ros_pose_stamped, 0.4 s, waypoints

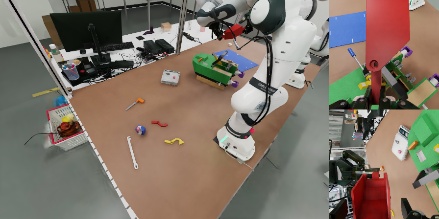R 420 7 429, 34 81 -47, -20 -42 -88, 78. L 484 132 366, -27 -61 -74, -92 40 1, 14. Camera -50 1170 752, 47 -48 -74, -66 -75 7
right_pose: {position: {x: 0.4200, y: 0.0072, z: 0.4295}, orientation: {x: -0.839, y: 0.179, z: -0.096, w: 0.506}}
right_gripper: {position: 0.0782}
left_pose: {position: {x: 0.4835, y: 0.1324, z: 0.3664}, orientation: {x: 0.514, y: -0.779, z: 0.194, w: 0.301}}
left_gripper: {position: 0.0139}

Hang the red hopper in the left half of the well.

right_pose: {position: {x: 0.4338, y: 0.0267, z: 0.4233}, orientation: {x: -0.839, y: 0.172, z: -0.102, w: 0.506}}
right_gripper: {position: 0.0784}
left_pose: {position: {x: 0.4835, y: 0.1322, z: 0.3664}, orientation: {x: 0.514, y: -0.779, z: 0.194, w: 0.302}}
left_gripper: {position: 0.0004}
